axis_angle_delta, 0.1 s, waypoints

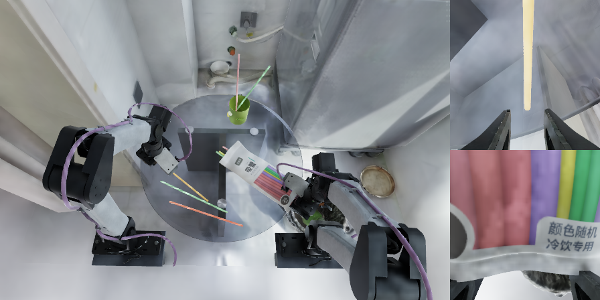R 142 -266 22, 9 11 -99, 81 -59 1, 70. L 292 236 34, 12 16 -98, -79 61 0, 25. Camera -97 2 859, 45 -1 -89, 1 -100 2

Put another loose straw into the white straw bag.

right position: 0.0 0.0 0.0; rotation: -0.31 -0.30 -0.90 0.8; gripper: 6.9
left position: 0.2 0.5 -0.4; rotation: 0.25 -0.95 -0.18 1.3; gripper: 2.6
